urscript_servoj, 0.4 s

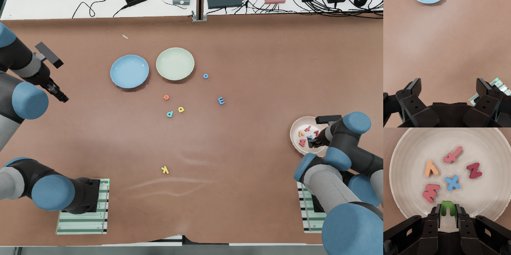R joints -210 -121 163 -133 -90 -33, 216 -494 50, 0 0 -100, 6 -100 0, 21. L joints -205 -116 116 -90 -89 18, 337 522 332, 0 2 -100, -68 -73 -2, 85. Camera -50 36 1046, 33 2 -94, 0 -100 -2
servoj([-3.6644, -2.1104, 2.8524, -2.3174, -1.5726, -0.5761]) # right
rq_move(193) # right
servoj([-3.5731, -2.0162, 2.0170, -1.5642, -1.5505, 0.3154]) # left
rq_move(0) # left

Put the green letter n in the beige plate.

servoj([-3.7216, -2.0146, 2.8286, -2.3842, -1.5728, -0.8251]) # right
rq_move(254) # right
